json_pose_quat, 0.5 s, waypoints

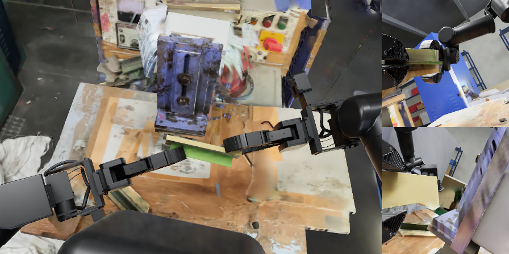R 441 -64 203, -31 93 -18, 44 -3 -90, 61. L 410 30 197, 46 -87 15, 45 8 -89, 6. Camera -6 -10 841, 60 3 -80, 15 -99 7
{"right": {"position": [0.441, -0.064, 0.203], "rotation": [0.641, -0.715, -0.276, -0.032], "gripper": 0.061}, "left": {"position": [0.410, 0.030, 0.197], "rotation": [0.342, -0.012, 0.652, -0.677], "gripper": 0.006}}

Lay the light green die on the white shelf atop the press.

{"right": {"position": [0.441, -0.064, 0.204], "rotation": [0.641, -0.715, -0.277, -0.032], "gripper": 0.081}, "left": {"position": [0.411, 0.030, 0.196], "rotation": [0.342, -0.013, 0.654, -0.675], "gripper": 0.000}}
